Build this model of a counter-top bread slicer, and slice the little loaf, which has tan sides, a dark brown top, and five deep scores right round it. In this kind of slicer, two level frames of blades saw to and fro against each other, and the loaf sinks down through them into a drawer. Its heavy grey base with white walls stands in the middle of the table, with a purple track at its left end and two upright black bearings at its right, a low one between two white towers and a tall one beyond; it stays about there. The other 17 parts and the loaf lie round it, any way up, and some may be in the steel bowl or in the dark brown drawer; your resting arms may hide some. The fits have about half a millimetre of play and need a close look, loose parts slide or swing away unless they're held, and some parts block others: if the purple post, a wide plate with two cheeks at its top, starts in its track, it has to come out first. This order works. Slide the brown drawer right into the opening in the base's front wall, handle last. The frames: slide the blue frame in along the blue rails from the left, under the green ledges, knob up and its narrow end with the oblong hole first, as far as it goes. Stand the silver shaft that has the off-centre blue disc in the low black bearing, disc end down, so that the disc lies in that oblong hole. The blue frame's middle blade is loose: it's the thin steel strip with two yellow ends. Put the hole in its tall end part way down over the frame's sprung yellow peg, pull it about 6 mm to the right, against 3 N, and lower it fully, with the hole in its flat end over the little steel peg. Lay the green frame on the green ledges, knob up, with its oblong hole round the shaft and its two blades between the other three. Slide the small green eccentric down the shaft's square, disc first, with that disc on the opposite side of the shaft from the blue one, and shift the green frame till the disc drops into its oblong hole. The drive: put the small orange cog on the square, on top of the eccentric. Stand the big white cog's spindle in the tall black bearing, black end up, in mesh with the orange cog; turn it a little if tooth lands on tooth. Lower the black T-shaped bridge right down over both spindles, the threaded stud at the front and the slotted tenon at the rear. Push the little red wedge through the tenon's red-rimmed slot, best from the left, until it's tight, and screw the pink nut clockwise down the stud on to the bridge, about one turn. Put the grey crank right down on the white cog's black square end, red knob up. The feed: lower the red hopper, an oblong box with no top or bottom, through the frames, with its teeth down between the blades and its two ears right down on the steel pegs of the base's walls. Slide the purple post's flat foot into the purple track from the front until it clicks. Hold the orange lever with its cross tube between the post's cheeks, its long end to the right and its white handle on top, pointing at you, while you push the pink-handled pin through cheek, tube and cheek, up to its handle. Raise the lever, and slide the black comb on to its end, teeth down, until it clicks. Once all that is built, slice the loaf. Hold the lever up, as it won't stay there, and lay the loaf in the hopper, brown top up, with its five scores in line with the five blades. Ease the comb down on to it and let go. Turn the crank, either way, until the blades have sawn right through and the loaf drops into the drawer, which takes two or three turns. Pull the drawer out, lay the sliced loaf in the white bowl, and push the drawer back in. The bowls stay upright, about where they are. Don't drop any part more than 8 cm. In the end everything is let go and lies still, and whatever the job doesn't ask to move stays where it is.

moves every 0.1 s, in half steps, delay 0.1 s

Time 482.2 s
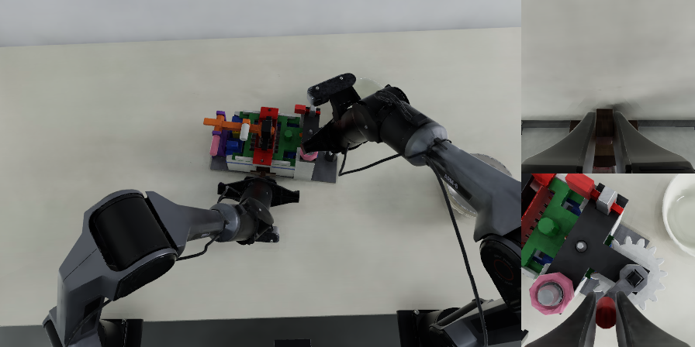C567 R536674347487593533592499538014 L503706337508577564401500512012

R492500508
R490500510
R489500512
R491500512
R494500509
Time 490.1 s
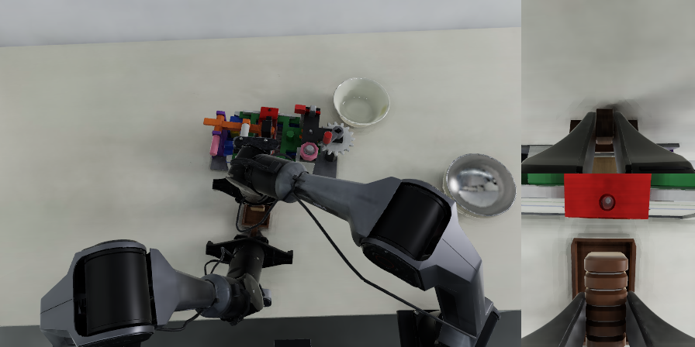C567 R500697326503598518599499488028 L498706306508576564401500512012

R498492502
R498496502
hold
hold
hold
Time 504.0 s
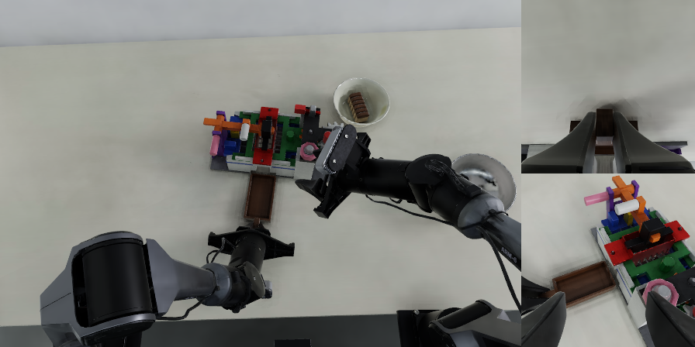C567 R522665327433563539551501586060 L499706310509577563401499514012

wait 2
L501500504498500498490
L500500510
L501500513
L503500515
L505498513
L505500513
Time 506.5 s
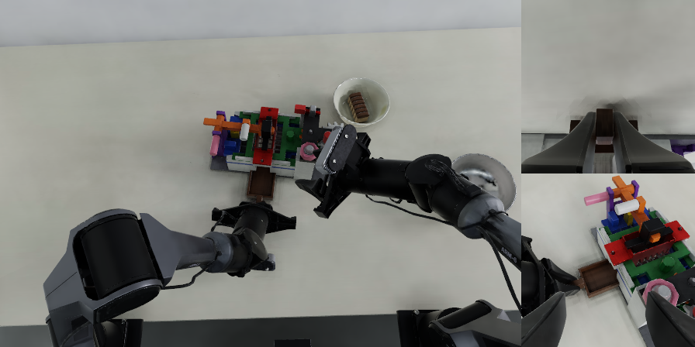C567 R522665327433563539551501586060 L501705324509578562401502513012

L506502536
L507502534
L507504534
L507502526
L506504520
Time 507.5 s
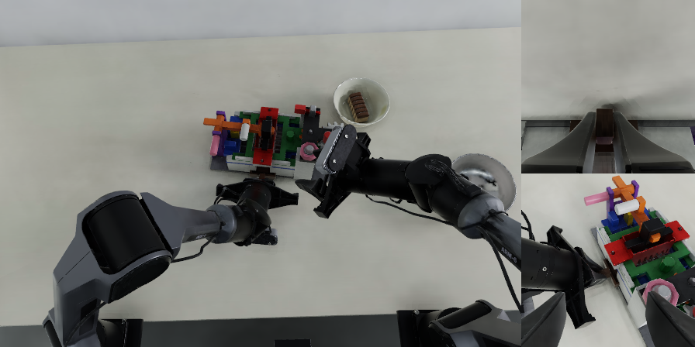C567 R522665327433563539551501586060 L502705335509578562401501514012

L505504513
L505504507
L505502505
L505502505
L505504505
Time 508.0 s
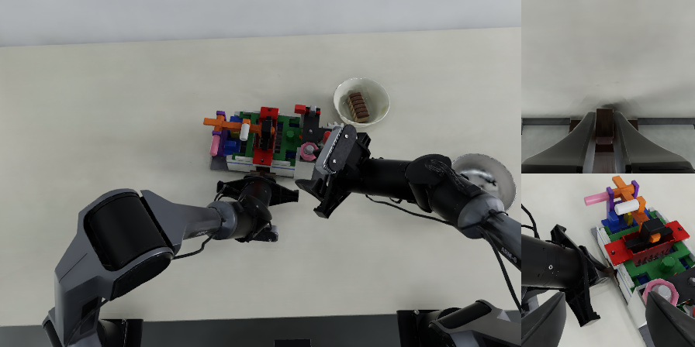C567 R522665327433563539551501586060 L503705337509578562401501514012

L505504505
L505502505
L503502505
L503502505
L503502505
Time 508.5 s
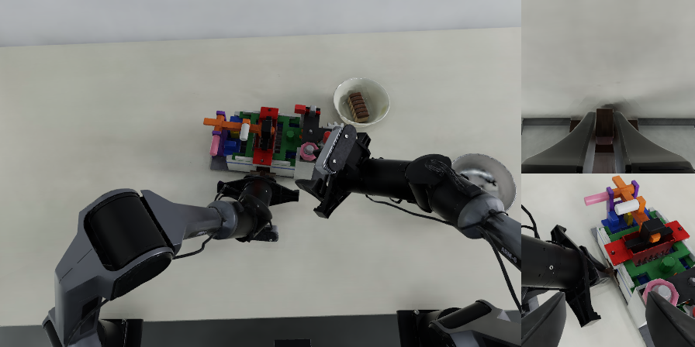C567 R522665327433563539551501586060 L503705337509578562401501513012

L503502505
L503502505
L503502505
L503502505
L503502505
L503502505
L501502504502500500517
L500502502502500500517
L500502502502500500513
L495506495
L493502486
L490494479
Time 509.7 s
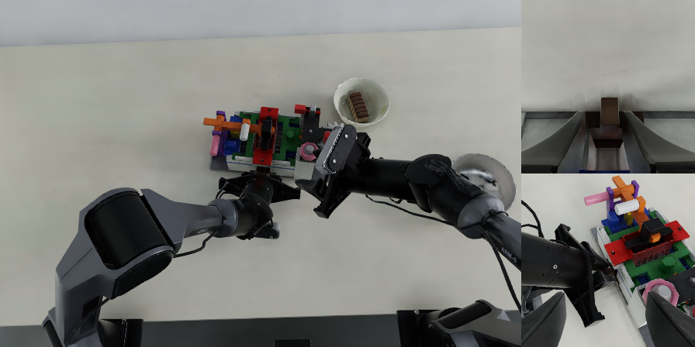C567 R522665327433563539551501586060 L504705338510577563401501515028

L487476464
L484460451
L485468456
L486486468
L470488479491474486494
L452480483486452468494
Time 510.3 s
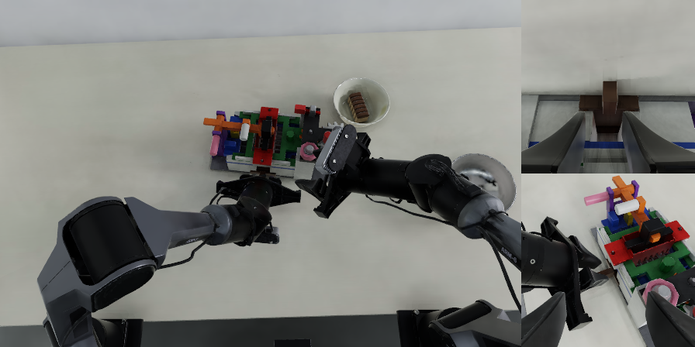C567 R522665327433563539551501586060 L503699334511577563401502514027

L440474485482432453491
L436474486481424447494
L437474486481424445491
L441474487482424443494
L443474489482424443487
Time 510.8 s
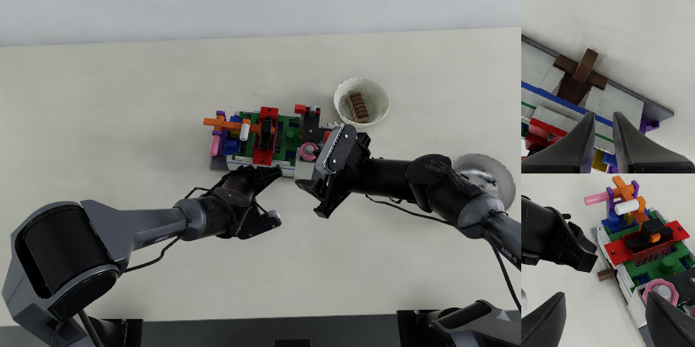C567 R522665327433563539551501586060 L494691335508579561410532470012

L444476492484424441490
L446478492484424441500
L446480494486424442500
L448484503486422442500
L450490512486422442500
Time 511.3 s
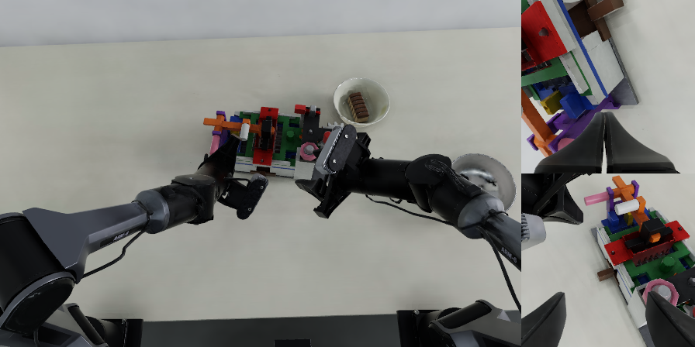C567 R522665327433563539551501586060 L482684338507580559455556430000

L466498505488446461500
L485502495491472477500
L496504489494490489500
L503502488497496493500
L503500488499498494500
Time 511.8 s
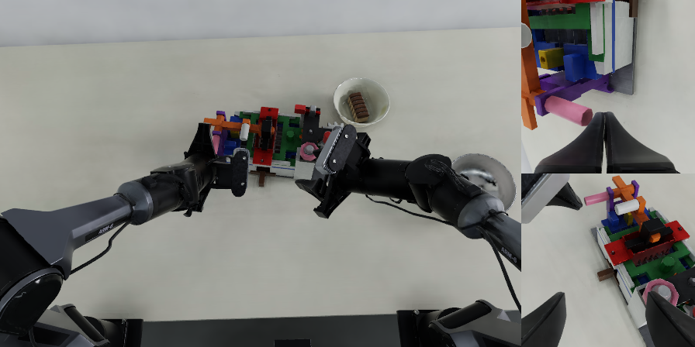C567 R522665327433563539551501586060 L476684341506582557487558419000

L503502488499498496500
L503504488
L500504490
L499502494
hold
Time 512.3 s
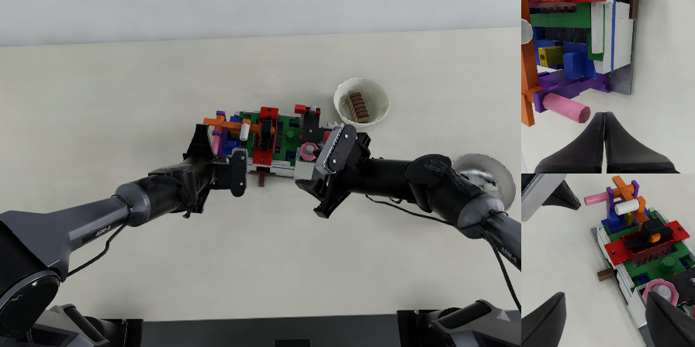C567 R522665327433563539551501586060 L476683340507582557490558419000

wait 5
L503500507
L504498511
L505496515
L506496520
L506498520
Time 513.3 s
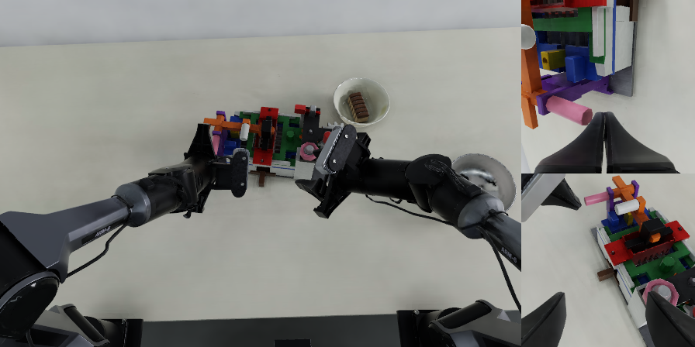C567 R522665327433563539551501586060 L477683340508581558488558419000

L504502519
L500504518
L497504514
L495504511
L496504509
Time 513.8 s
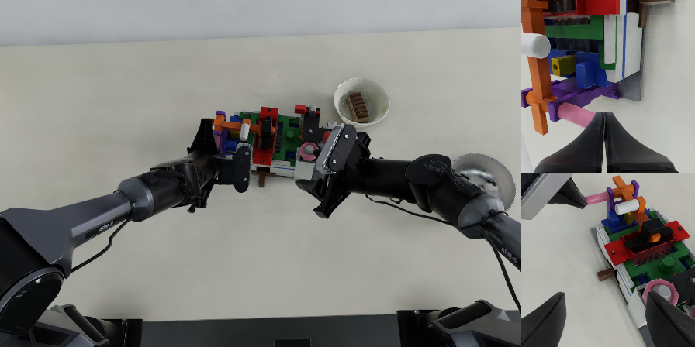C567 R522665327433563539551501586060 L478682342509581558488558420000

L496506509
L496506509
L496504509
L496502507
L496500507
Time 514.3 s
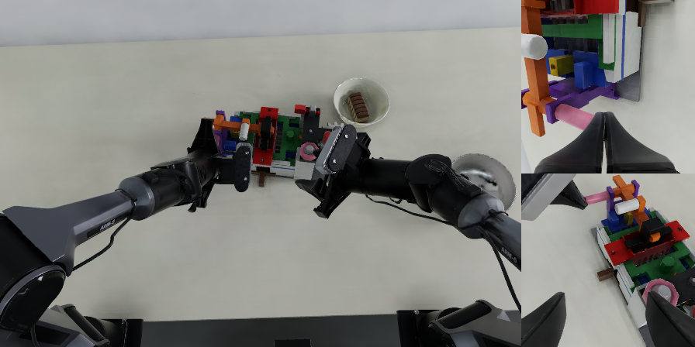C567 R522665327433563539551501586060 L478683342508582557488558419000

L497500505
L497500505
L499498506
L499498504
L499498504
L499498504
L499498504
L499498504
L499498504
L499498504
L491494484
L485490464
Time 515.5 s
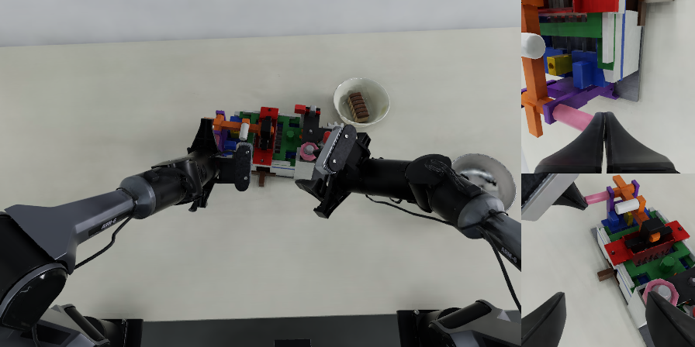C567 R522665327433563539551501586060 L478683342508582556489557419000

L469480446500500498514
L458472431500500500510
L463476437498500500506
L463482443498500502524
L466486450498502502525
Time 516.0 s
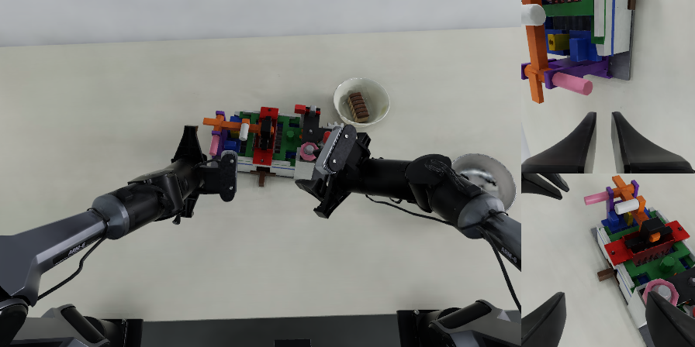C567 R522665327433563539551501586060 L471677336507581558490559420017

L470488452498502502513
L480494463
L481496465496502499525
L483498467496502499525
L480498469496502499513
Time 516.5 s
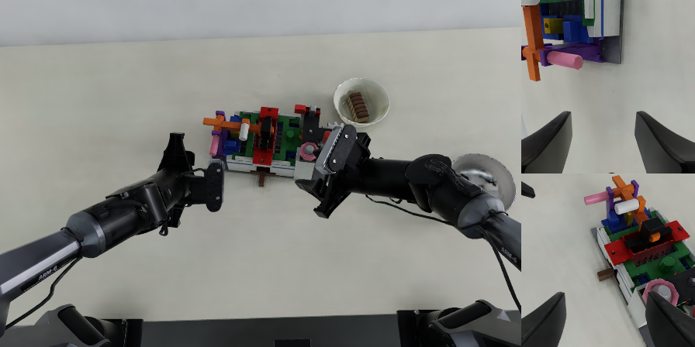C567 R522665327433563539551501586060 L467674331508581559490559420054

L482498469
L484500472
L484500472
L484500472
L488502473
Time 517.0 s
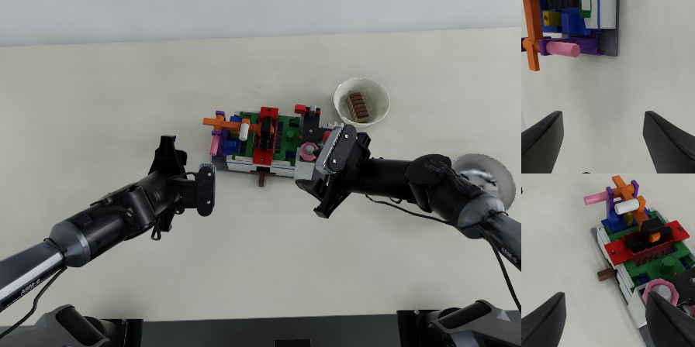C567 R522665327433563539551501586060 L464672328508581558490559420061

L491506477
L494508480
L496508481
L498508481
L498510481
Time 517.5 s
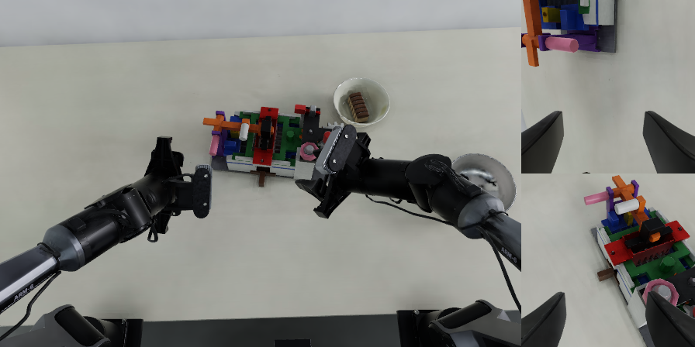C567 R522665327433563539551501586060 L463671327508581558490559420061

L499508485
L500504492
L503500495
hold
hold
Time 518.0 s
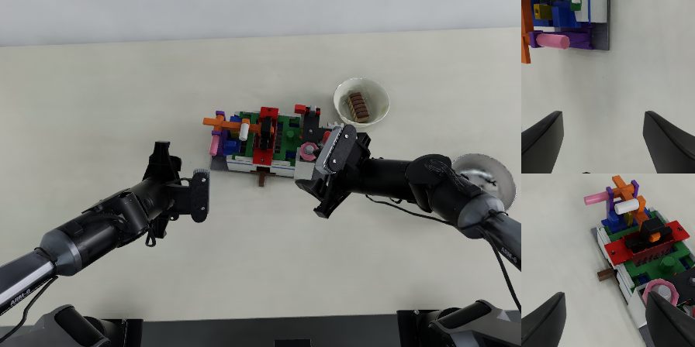C567 R522665327433563539551501586060 L462672325508582557490558419061

hold
hold
hold
hold
hold
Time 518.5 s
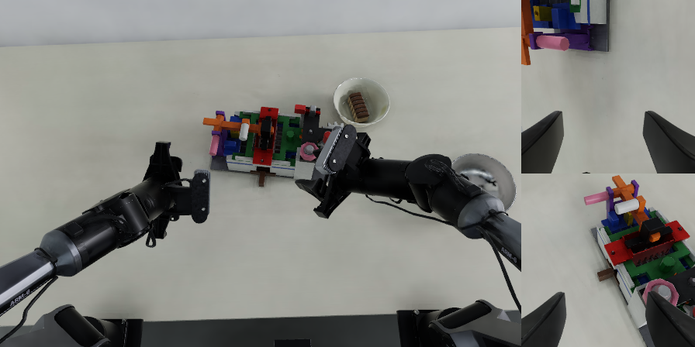C567 R522665327433563539551501586060 L462672325508582557490558419061

hold
hold
hold
hold
hold
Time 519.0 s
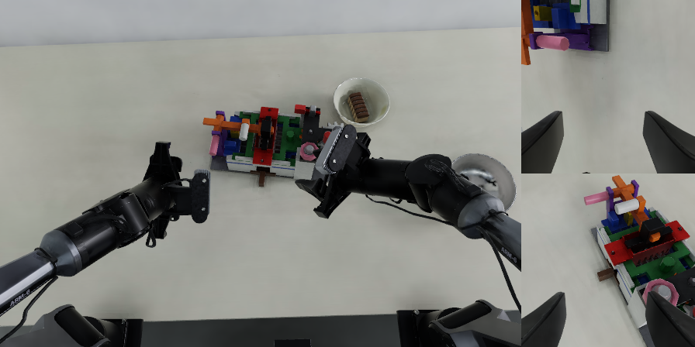C567 R522665327433563539551501586060 L462672325508582557490558419061

hold
hold
hold
hold
hold
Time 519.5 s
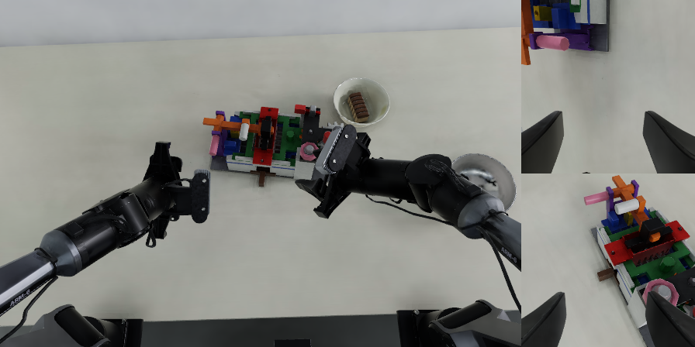C567 R522665327433563539551501586060 L462672325508582557490558419061

done
